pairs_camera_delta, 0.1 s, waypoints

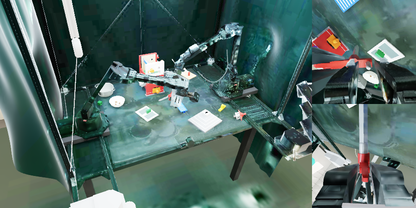R 94 -73 1321, -34 94 -8, 87 34 36, 14. L 92 -34 1283, -20 27 94, -25 92 -32, 24. Camera 936, 0 -78 -62

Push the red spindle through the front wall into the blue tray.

R: position x=+0 y=+0 z=+0 rotation rx=+0.3 ry=-0.5 rz=+0.0 grip=-14 | L: position x=-2 y=+3 z=+2 rotation rx=+0.1 ry=-0.3 rz=+0.5 grip=+1
